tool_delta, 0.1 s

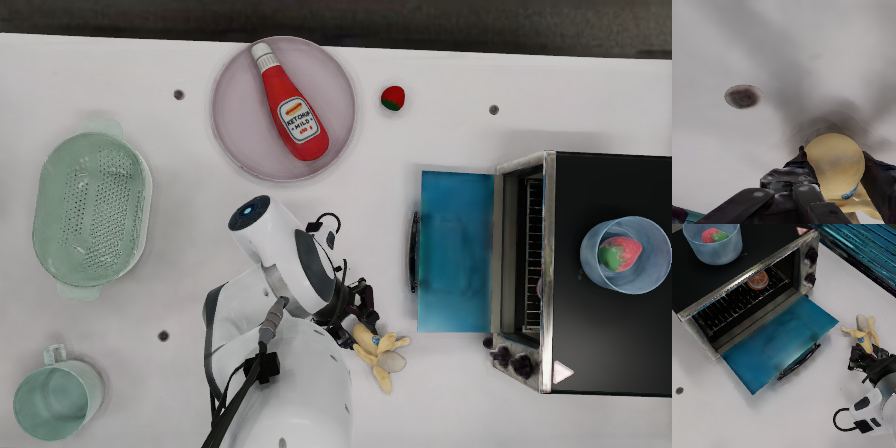R 87 1034 -174, 47 71 -53, 74 1 67, 29. Camera 1055, 3 100 4, 100 -3 0

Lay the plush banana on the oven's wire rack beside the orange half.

R499502500499499500471
